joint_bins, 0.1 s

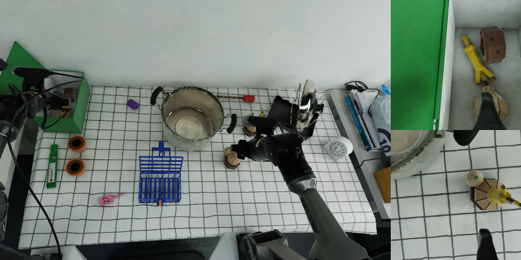R joints 8 69 -53 -5 60 16, 260 -286 194, 33 -4 -94, -14 -99 -1, 49. L joints 2 99 -73 0 28 4, 468 307 170, 62 3 -78, -3 -100 -6, 46. Camera -1 12 864, 44 -19 -88, -10 -98 16

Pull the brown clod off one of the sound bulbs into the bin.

128 130 131 128 123 128 121 128 128 128 128 128 128 120
